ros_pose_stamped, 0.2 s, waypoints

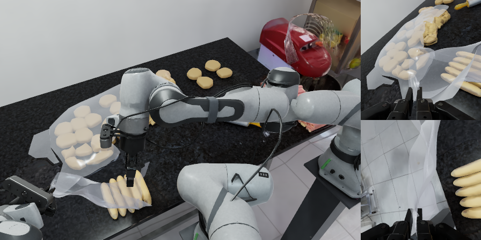R 202 511 249, -34 32 -88, 85 -30 -43, 10. L 289 737 252, 65 -51 -56, -74 -58 -33, 9. Camera -327 629 1057, 61 -34 -72, -49 -87 0
right_pose: {position: {x: 0.2024, y: 0.5107, z: 0.2494}, orientation: {x: -0.803, y: -0.545, z: 0.053, w: 0.234}}
right_gripper: {position: 0.0098}
left_pose: {position: {x: 0.2894, y: 0.7369, z: 0.2518}, orientation: {x: 0.759, y: -0.453, z: 0.464, w: 0.061}}
left_gripper: {position: 0.0089}

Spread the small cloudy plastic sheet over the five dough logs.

right_pose: {position: {x: 0.2115, y: 0.4992, z: 0.2641}, orientation: {x: -0.822, y: -0.559, z: -0.040, w: 0.102}}
right_gripper: {position: 0.0003}
left_pose: {position: {x: 0.3014, y: 0.7253, z: 0.2685}, orientation: {x: 0.677, y: -0.423, z: 0.602, w: 0.035}}
left_gripper: {position: 0.0000}
